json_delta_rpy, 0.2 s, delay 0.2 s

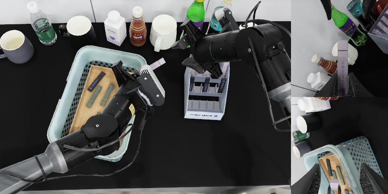R 359 -113 283, 42 46 -78, -56 -54 -63, 44. L 326 -22 254, 81 -42 -41, -58 -51 -64, 12. Camera -5 4 856, 40 -3 -91, -6 -100 1

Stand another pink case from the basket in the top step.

{"right": {"position": {"x": -2.9, "y": 10.6, "z": -4.8}, "grip": 0.45}, "left": {"position": {"x": 0.4, "y": -0.1, "z": -0.6}, "rotation": {"roll": -0.1, "pitch": 0.0, "yaw": -0.1}, "grip": 0.07}}
